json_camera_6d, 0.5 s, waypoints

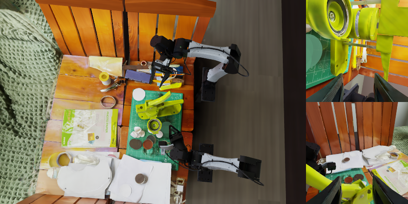R 15 -87 1233, -36 93 -6, -93 -35 8, 43. L 98 146 1412, -35 -76 54, -16 -52 -84, 42. Camera 1531, 0 -22 -98
{"right": {"position": [0.015, -0.087, 1.233], "rotation": [-0.051, -0.080, -0.995, -0.932, -0.353, 0.077], "gripper": 0.043}, "left": {"position": [0.098, 0.146, 1.412], "rotation": [-0.922, 0.381, -0.066, -0.157, -0.524, -0.837], "gripper": 0.042}}

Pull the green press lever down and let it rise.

{"right": {"position": [0.015, -0.087, 1.233], "rotation": [-0.053, -0.081, -0.995, -0.932, -0.353, 0.078], "gripper": 0.044}, "left": {"position": [0.084, 0.203, 1.453], "rotation": [-0.891, 0.428, -0.152, -0.210, -0.686, -0.697], "gripper": 0.019}}
